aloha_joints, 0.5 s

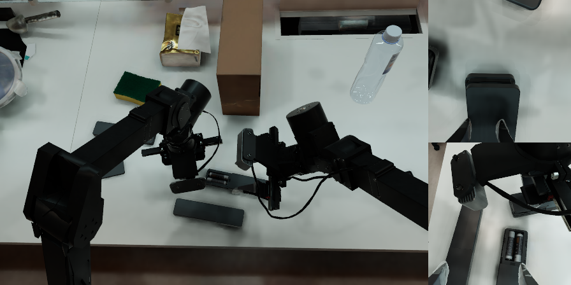R joints 30 99 60 -18 -42 -41, 283 2 113, 0 80 -60, 100 -5 -8, 55. L joints -27 117 87 -58 -2 143, 350 126 32, 0 1 -100, -17 99 1, 18. Camera -1 4 864, 43 7 -90, 3 -100 -6
[-0.470, 2.041, 1.526, -1.016, -0.034, 2.503, 0.21, 0.532, 1.735, 1.044, -0.311, -0.739, -0.707, 0.64]

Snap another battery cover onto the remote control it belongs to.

[-0.474, 2.037, 1.549, -1.048, -0.027, 2.490, 0.19, 0.532, 1.735, 1.044, -0.311, -0.739, -0.707, 0.64]
